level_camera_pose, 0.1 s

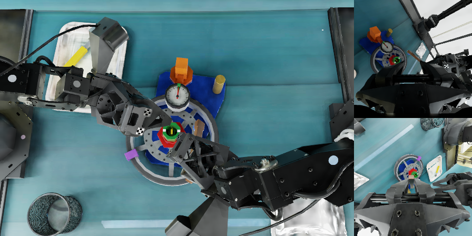R 23 544 72, -40 89 21, -77 -45 45, 13. L -34 517 161, 80 59 -1, 48 -66 -57, 49. Camera 775, -1 96 28, 100 1 0
R506636268460589521423455545013 L492629290580559499548434443049

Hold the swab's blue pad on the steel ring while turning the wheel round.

R506647260473590534405469508000 L493635291563578500575440473049
